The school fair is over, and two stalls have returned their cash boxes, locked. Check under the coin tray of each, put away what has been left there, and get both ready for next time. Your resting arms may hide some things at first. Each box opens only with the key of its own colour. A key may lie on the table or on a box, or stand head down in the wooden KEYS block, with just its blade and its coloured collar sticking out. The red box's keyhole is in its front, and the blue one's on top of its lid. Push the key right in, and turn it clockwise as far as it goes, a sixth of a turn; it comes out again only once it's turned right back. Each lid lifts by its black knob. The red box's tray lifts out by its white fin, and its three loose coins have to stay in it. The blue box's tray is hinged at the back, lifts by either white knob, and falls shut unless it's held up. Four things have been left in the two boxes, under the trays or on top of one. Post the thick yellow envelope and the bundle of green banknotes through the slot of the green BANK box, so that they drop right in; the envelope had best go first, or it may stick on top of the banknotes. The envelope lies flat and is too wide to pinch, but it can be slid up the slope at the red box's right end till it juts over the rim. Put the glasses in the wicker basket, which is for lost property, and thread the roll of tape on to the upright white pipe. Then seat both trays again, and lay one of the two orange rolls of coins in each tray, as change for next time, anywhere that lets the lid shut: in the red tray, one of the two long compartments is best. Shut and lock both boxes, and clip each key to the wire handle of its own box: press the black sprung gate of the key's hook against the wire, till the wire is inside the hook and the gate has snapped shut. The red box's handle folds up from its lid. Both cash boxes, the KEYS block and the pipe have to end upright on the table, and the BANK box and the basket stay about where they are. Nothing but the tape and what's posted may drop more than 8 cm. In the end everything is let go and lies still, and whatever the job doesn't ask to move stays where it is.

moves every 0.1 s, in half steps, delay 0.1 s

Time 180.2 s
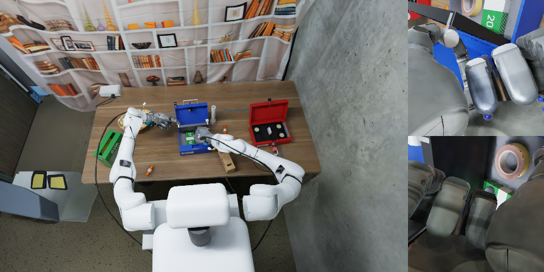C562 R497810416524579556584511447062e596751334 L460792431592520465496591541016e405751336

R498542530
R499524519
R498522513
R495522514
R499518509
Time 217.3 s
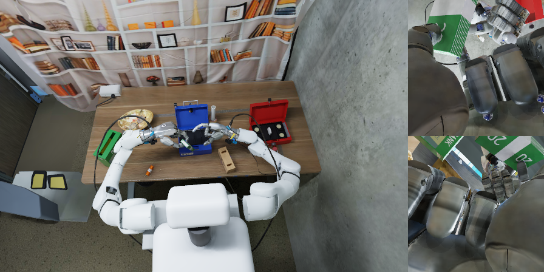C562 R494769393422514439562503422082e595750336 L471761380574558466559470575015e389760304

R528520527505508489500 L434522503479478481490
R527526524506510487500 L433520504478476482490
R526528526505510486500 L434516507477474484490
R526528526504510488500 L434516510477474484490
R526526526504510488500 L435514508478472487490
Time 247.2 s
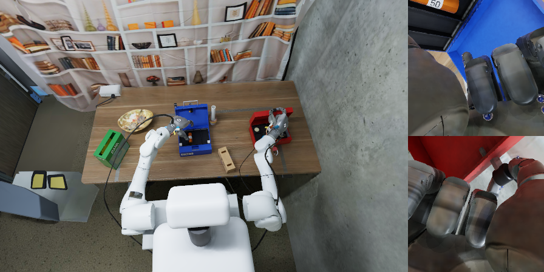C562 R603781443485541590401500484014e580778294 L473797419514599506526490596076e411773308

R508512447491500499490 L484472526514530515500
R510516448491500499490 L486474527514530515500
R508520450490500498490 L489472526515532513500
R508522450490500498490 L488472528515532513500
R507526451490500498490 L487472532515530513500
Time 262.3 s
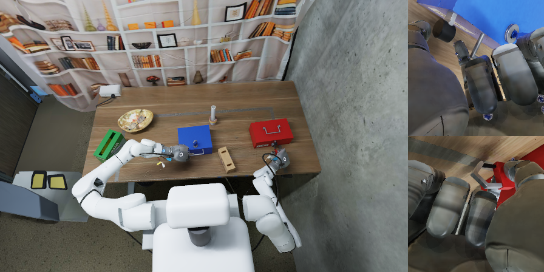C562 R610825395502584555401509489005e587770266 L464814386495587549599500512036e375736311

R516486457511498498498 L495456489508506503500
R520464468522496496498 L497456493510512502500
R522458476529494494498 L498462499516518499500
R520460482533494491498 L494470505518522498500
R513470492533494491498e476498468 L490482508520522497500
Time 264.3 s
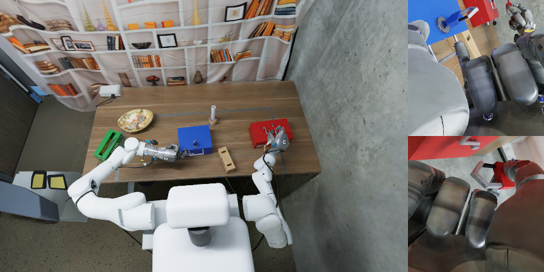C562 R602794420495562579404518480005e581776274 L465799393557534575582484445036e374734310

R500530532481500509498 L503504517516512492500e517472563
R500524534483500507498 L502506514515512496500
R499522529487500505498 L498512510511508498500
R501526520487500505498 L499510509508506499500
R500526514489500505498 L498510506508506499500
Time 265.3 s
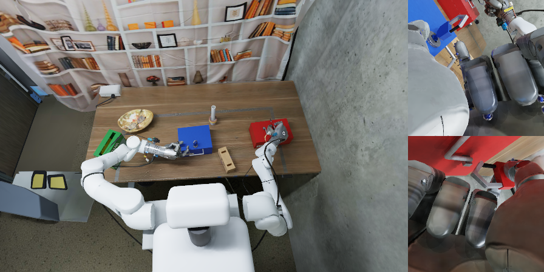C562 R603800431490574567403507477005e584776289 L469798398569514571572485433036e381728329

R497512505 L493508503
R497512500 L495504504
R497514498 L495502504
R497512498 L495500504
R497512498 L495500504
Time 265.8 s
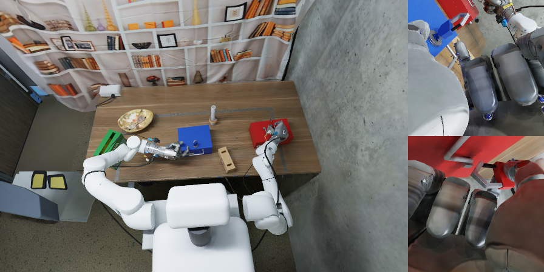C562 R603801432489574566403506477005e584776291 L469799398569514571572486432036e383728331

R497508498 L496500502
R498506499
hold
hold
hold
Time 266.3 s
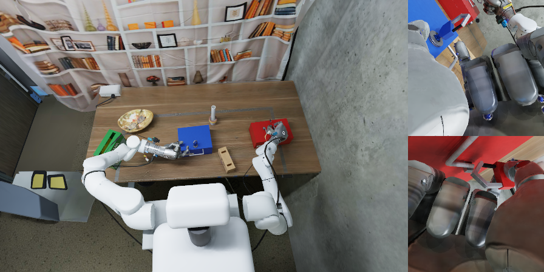C562 R603802431489575565403505477005e584776291 L468799398569514571572486432036e383728331

hold
R514504490502500504498 L521510498501500498500
R531510480504500508498 L541520497502498497500
R534520480 L555526495
R524524490 L552524495501498496500
R508524499 L545516505
R507522497 L539514510e529508528
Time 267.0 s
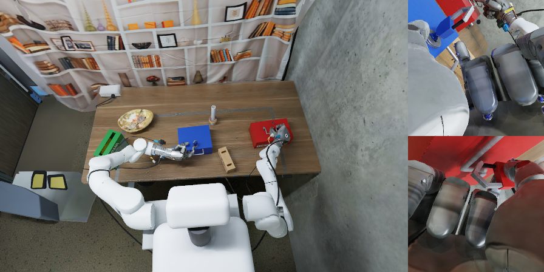C562 R607806429486573567403502477005e584776287 L479804398568511572573486433036e387732334

R502520497 L532506520e531502532
R501520498 L526508518
R501516498 L514506512
R501510498 L507504505
R501506498
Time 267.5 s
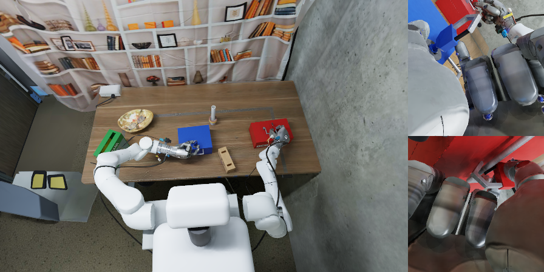C562 R607809429486573567403502477005e583777287 L483805402568511572573486433036e392733338

R499504502
R499504504
R499502509 Le509492511
R500502510 Le510490514
R500498510 L500502497
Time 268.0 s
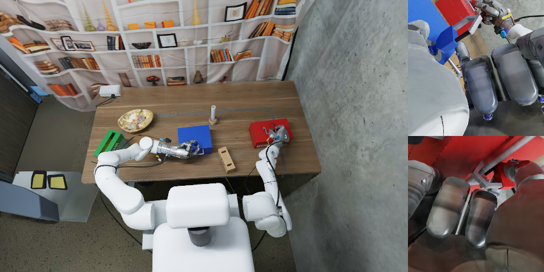C562 R607810431486573567403502477005e583777288 L484805402569511572573485433036e392732339

R500496510
R499490512
R499486512
R499482512
R499482512
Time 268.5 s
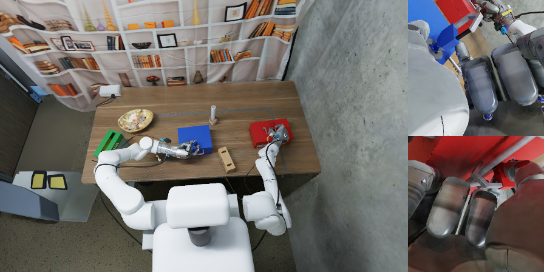C562 R607809432486574566403502478005e583777290 L484805402568511572573486433036e393732340

R499484509
R499488504 Le509494509
R500492503 Le507494507
R500494503 L498504496
R500494503
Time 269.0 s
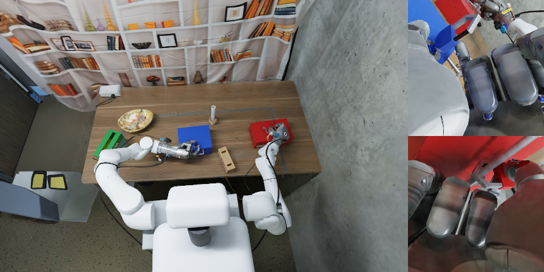C562 R607808433486574566403502478005e583777291 L484805402568511572573486433036e394731341

R500494503
R500494503
R499494502
R499496502
hold
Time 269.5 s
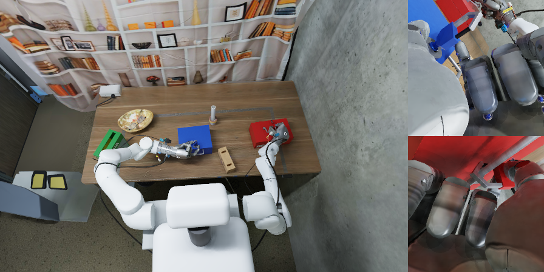C562 R607807433486573566403502477005e583777291 L484805401568511572573486433036e393731341

hold
hold
L502500501500500500462
L502500501500500500462
L500500500500500500490
hold
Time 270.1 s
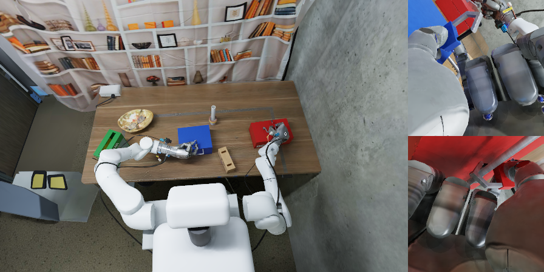C562 R607807433486573566403502477005e583777291 L484805402568511572573486433003e393731341

hold
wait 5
L500500500500484497499
L500500500499470494499
L498500499498462496499
L501500498498462499499
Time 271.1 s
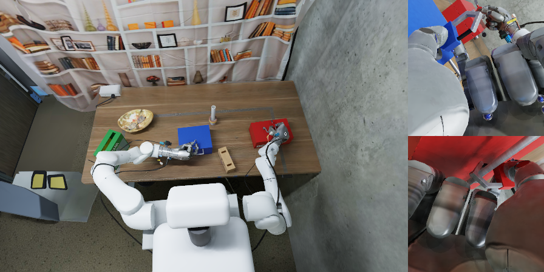C562 R607807433486573566403502477005e583777291 L484806402555509583583485446003e390729338

L500500500498460499499
L501500498498460499499
L501500498498460499499
L501500498497462500499
L501500498498462499499
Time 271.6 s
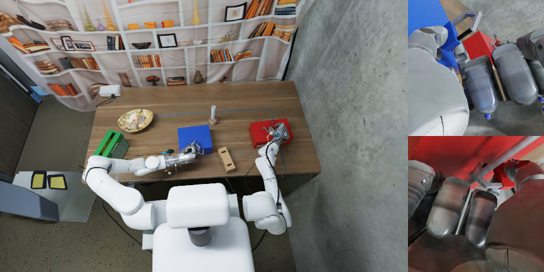C562 R607807433486573566403502477005e583777291 L484805402524509597596484477003e385728333

L501500498498460499499
L501500498498460499499
L503500500498462499499
L503500500498462499499e517538500
L503500500500460500499e525544503
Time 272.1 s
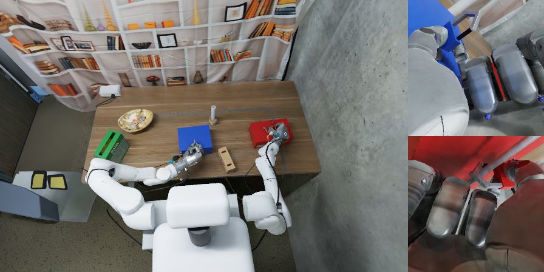C562 R607807433486573566403502477005e583777291 L484805402490510599598484511003e386732332

L503498500500472500499
L503498500498486499499
L500494500498498499499
L500490500501506498499
L500484500501512498499
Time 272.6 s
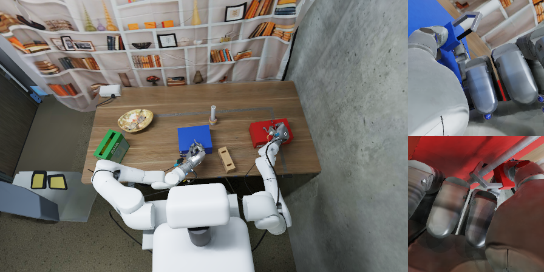C562 R607807433486573566403502477005e583777291 L484805402479510597596484522003e388736333

L502480501501518498499
L500484503500512500499
L500490503
L502496501
hold
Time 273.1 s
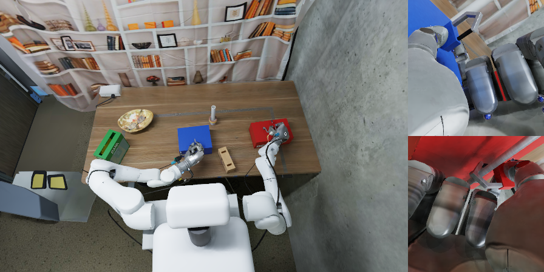C562 R607807433486573566403502477005e583777291 L484803402487510599598484514003e385733332

hold
R501506496
R503510492498500503498
R502514490
R501512491
R501512491
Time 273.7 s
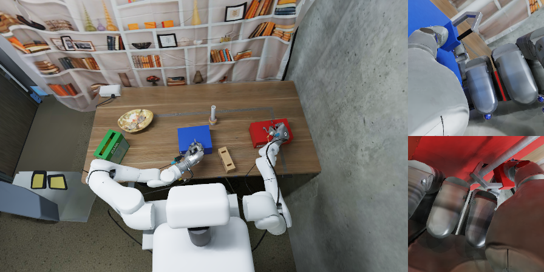C562 R607808433485573566403501477005e583776291 L484803402487510599598484514003e385733332

R503510492
R502510494
R502508494
R503508495
R503508495
R502506497
R501504498
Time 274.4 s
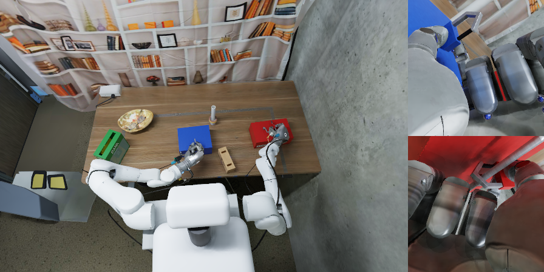C562 R607809432485574566403501477005e583777290 L484803402487510599598484515003e385732332

hold
hold
L500480500
L500462500
L500450500
L500454497
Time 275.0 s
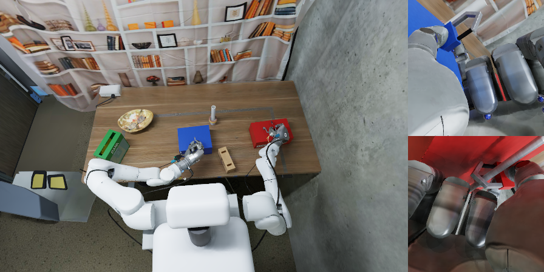C562 R607809432485574566403501477005e583777290 L484796402487510599598484515003e384729332

L504464491493492503499
L508468486487484505499
L519468479483480507499
L525468478480478508499
L529474476478478507499
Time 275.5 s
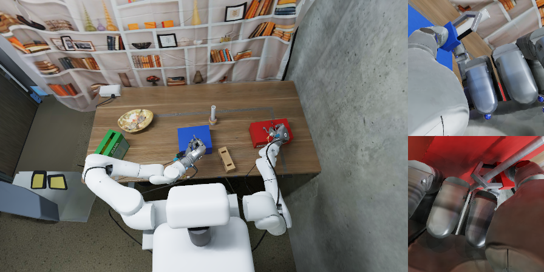C562 R607809432485574566403501477005e583777290 L484790400470521593594493532003e386724336

L528478478477478506499
L524486480476478503499
L520490482476480503499e543506533
L514500480474480499499e533508523
L512506479472480495499
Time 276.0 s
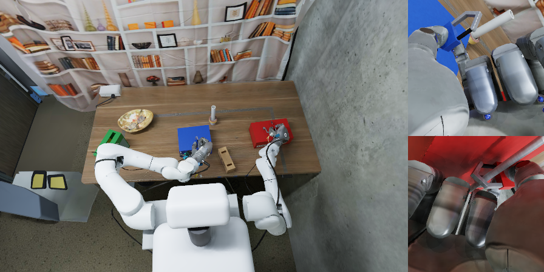C562 R607809432485574566403501477005e583777290 L488789394451540577586507551003e396723346

L508514479470482491499
L502518480470484491499
L498524479470488486499
L493528478470490484499
L484536474469492481499
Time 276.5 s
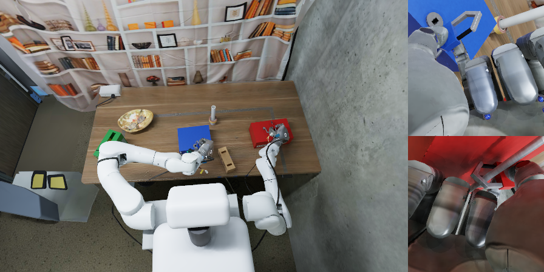C562 R607809432485574566403501477005e583777290 L488793388447561559580514558003e397723347

L484536474471496479499
L478538472472500478499
L476536471473504476499
L471536468473506476499
L470534469474508474499
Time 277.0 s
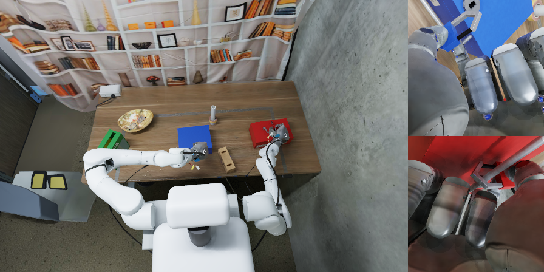C562 R607809432485574566403501477005e583777290 L485802380465585538584511553003e384720335

L466532471476512476499
L465530473479514478499
L474520484488508486499
L476518486489506488499
L483518478487510484499
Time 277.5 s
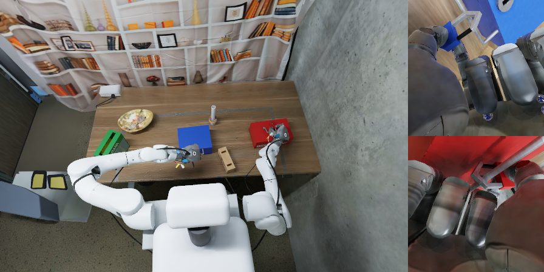C562 R607809432485574566403501477005e583777290 L480806375485595528590502543003e375718324

L475522480488510486499
L484516488492506494499
L486514488492506494499
L490512486491508491499
L486514488493506493499
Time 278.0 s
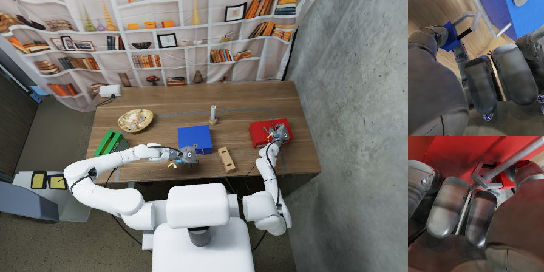C562 R607809432485574566403501477005e583777290 L477808372495597523593497536003e374717321

L486514488493506493499
L487514484491508491499
L488516486493506493499
L491512491
L496510492
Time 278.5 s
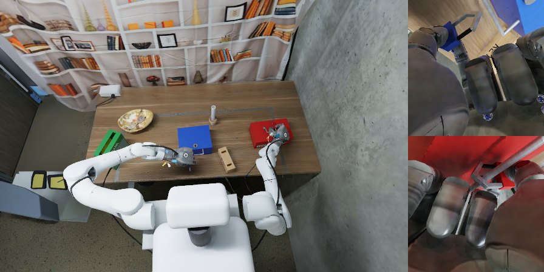C562 R607809432485574566403501477005e583777290 L475810371503598519595491530003e373718320

L499506492
L499506492
L499506492
L499506492
L497504493
L498502496
hold
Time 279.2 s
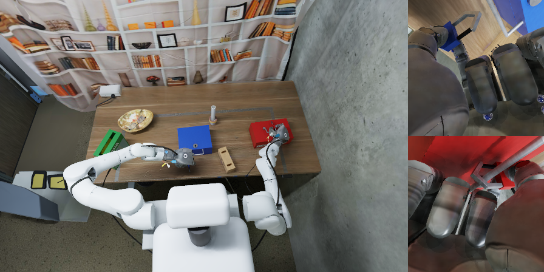C562 R607809432485574566403501477005e583777290 L475810370503598518595492531003e374718321

hold
hold
R500500500500500500534 L513516509
R500500500500500500534 L525532517501504498499
R500500500500500500522 L531542522
L530544524501504498499
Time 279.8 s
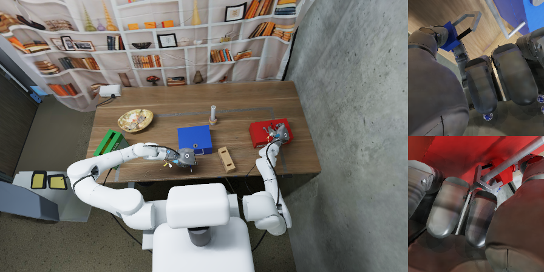C562 R607809432485574566403501477033e584776289 L478815372504598518595491529003e376720324

R503482482 L522530525
R506462467 L510516527
R511442464 L501504530
R509432470 L498496530
R507444480 L499494526
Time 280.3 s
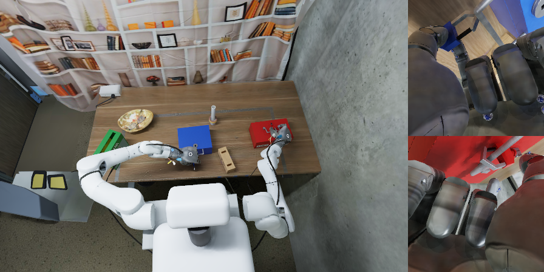C562 R608800426485574565403500477034e586775286 L481820378505598518596490528003e380723330

R504442483 L500492524
R503440482 L501492520
R505434486 L499492522
R502448490 L499492519
R502472494 L500486510
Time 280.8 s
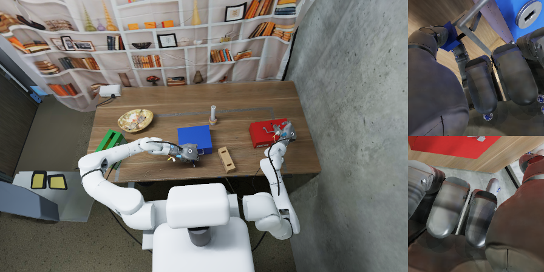C562 R609787423485574566403501477034e590773284 L480819382504598518596490528003e381723332

R500492497 L502480504
L502478501
L502476501
L503480500
L504482501
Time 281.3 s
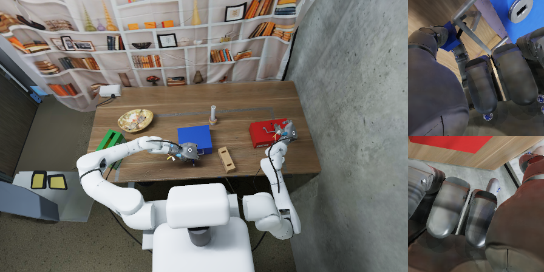C562 R609785422485574566403501477034e591772285 L480815381505598518596491528003e381721331

L503486500
L501486498
L502490497
L503494495
Re490506500 L503500495
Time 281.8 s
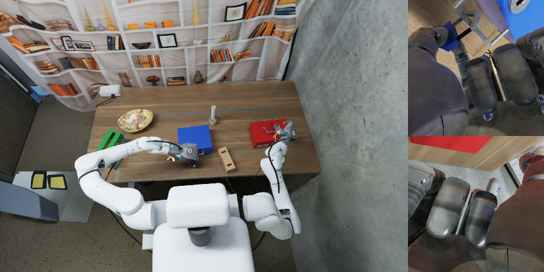C562 R609785422485574566403501477034e591772284 L481814379505598518596490528003e380721330

Re489508502 L503504492
L502504494
R500496503 L502502494
R502496501 L502500494
L501500496
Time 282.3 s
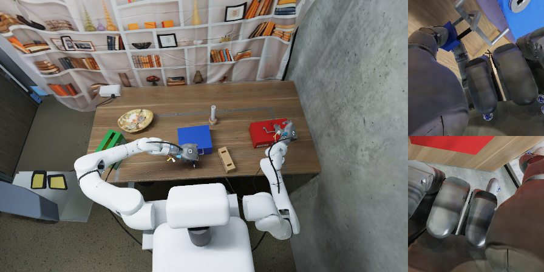C562 R609785422485574566403501477034e590773284 L481814379505598519595490528003e379721330

L502500494
L502500494
L502500497
L502500497
L502500497500504500499
L501500498502504501499
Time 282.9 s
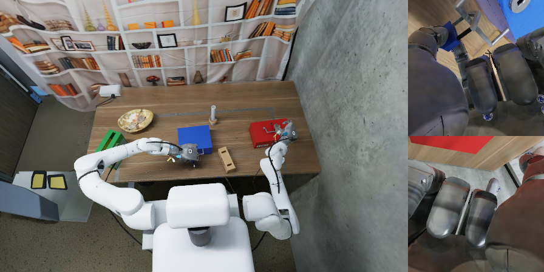C562 R609785422485574566403501477034e590773284 L481814379504598519596490528003e379721330

hold
hold
hold
hold
L501498498500500500536
L501498498500500500536
